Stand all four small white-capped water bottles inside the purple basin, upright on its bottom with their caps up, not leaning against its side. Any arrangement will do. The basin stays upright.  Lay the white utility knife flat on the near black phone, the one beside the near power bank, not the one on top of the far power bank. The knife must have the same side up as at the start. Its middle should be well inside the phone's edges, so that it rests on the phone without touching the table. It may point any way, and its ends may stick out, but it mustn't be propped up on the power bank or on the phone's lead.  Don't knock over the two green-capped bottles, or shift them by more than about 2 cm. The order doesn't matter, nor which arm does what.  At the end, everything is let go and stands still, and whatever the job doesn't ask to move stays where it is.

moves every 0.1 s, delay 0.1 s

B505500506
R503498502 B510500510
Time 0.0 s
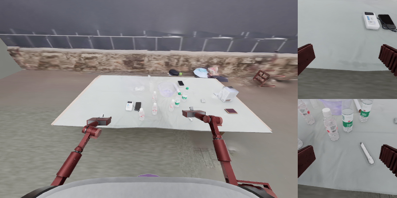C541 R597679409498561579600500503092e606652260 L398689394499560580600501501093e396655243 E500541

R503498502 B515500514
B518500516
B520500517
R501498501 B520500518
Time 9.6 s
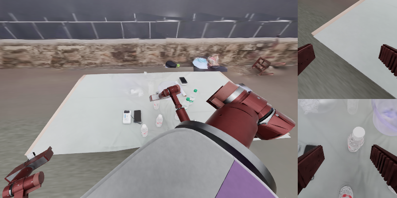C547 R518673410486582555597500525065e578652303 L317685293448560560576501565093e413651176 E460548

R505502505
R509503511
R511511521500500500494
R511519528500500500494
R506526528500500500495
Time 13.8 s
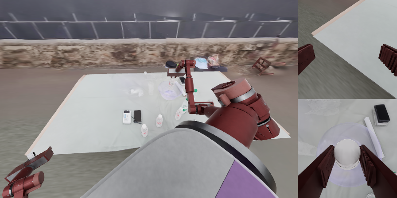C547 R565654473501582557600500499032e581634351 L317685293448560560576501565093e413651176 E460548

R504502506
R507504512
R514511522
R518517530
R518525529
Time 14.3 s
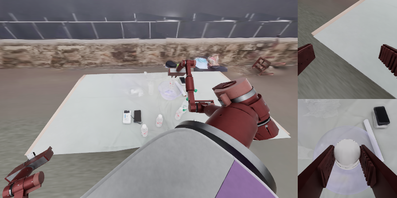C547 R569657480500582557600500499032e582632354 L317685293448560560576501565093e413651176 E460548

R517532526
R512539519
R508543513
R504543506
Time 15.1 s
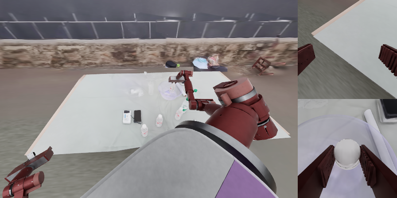C547 R576687491501582557600500499032e582630356 L317685293448560560576501565093e413651176 E460548

R500510500
R500504500499500500521
R500501499499500500521
R500500500500500500516
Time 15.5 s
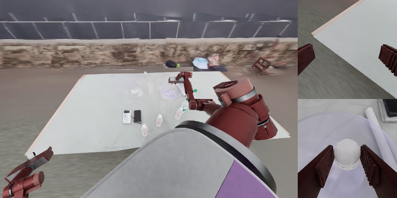C547 R576689491500582557600500499044e582630357 L317685293448560560576501565093e413651176 E460548

hold
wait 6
R500492500
R500484499
R500474493
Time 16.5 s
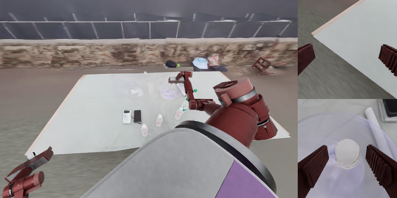C547 R576688491500582557600500499052e583630356 L317685293448560560576501565093e413651176 E460548

R500467487500499500500
R502469467501496500500
R504474450501493500500
R505484439500491499500
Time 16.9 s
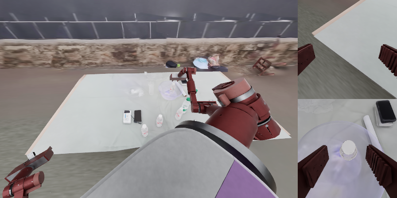C547 R576673482498581558600501503052e588634350 L317685293448560560576501565093e413651176 E460548

R505488436501490499500
R505492433501488500500
R505495433501487500500
R505497433501487500506
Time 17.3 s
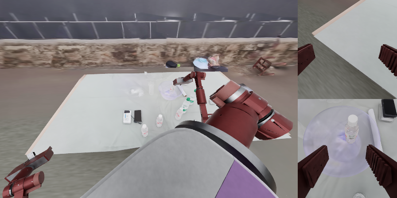C547 R578667456488580559598500519052e602641328 L317685293448560560576501565093e413651176 E460548

R505498433501486500506
R506500433501486500506
R505501432501486501500
R505501432501487501500
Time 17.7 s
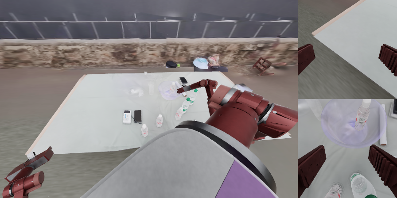C547 R579666428476579557592500540061e614641302 L317684293448560560576501565093e413651176 E460548

R505501432501488501500
R505502433500489501500
R505503433500490501500
R505511444500493500500
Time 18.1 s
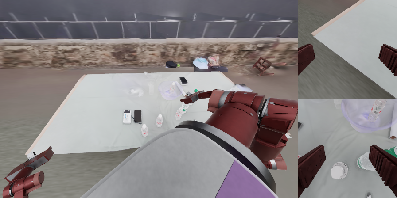C547 R581666400464577553583500556061e620634275 L317684293448560560576501565093e413651176 E460548

R504519455500496500500
R502521473
R502520485e499491482
R500511495e504494493
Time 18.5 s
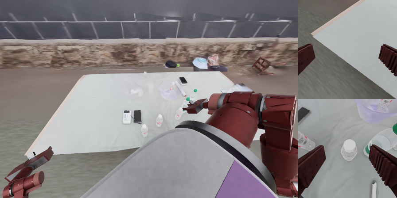C547 R583672385461577551580499561061e619628256 L317684293448560560576501565093e413651176 E460548

R500503498
hold
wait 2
R500507504
R500513508
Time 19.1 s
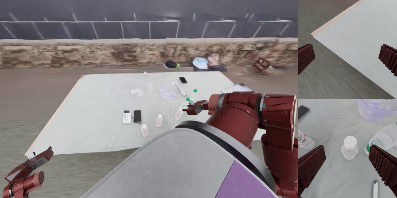C547 R583675384462577551580500561061e619627255 L317684293448560560576501565093e413651176 E460548

R494522515500499500495
R489530520500499500495
R489525518
R490518514
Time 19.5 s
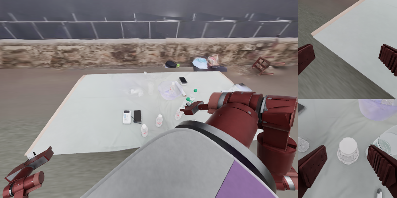C547 R580684390461577550579500561057e617631261 L317684293448560560576501565093e413651176 E460548

R493513509
R495508505
R498504502500500500460
R500501501500500500460
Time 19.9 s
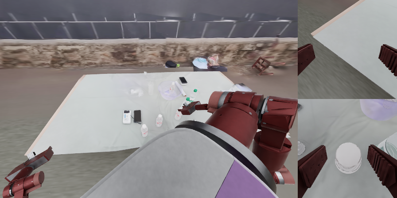C547 R578689393461577551579500561047e615634264 L317684293448560560576501565093e413651176 E460548

R500500500500500500464e504498501
R500500500500500500469
R500500500500500500469
R500500500500500500469
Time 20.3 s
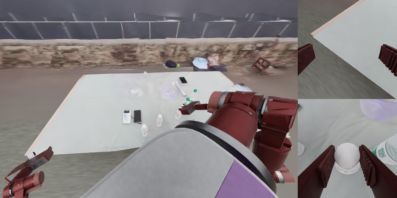C547 R577689394461577551579500561032e616634264 L317684293448560560576501565093e413651176 E460548

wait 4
R500493500
R500485500
R500468500
R501455500
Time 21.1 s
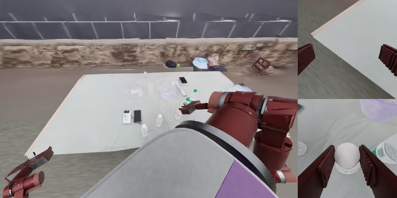C547 R577685393461577550579501561032e617633265 L317684293448560560576501565093e413651176 E460548

R501444501
R501439501
R500437502
R500437503e529487528
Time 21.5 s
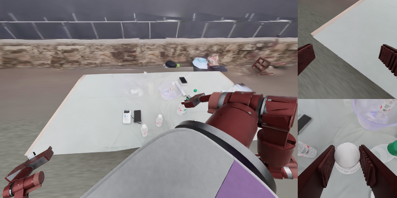C547 R578662393461578550579501561032e625630271 L317684293448560560576501565093e413651176 E460548

R498438509e530487539
R497440514501501500490
R495455522501503500490
R493467529501503499490
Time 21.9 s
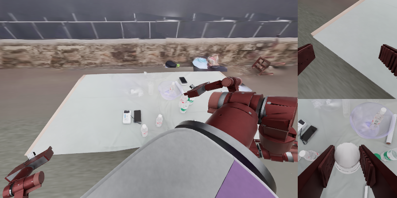C547 R577637398462577551581501559032e635626287 L317684293448560560576501565093e413651176 E460548

R490482541500506499490
R488493551500509500490
R487498557501511500490
R486498561501513499490
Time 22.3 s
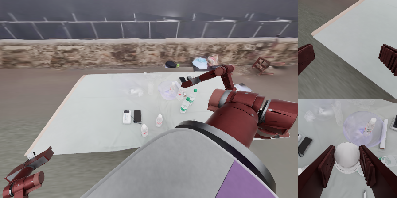C547 R572632416468577554587501550032e637623311 L317685293448560560576501565093e413651176 E460548

R485499563501514499490
R485500563501515499490
R486503562501514500490
R486506562501514500490
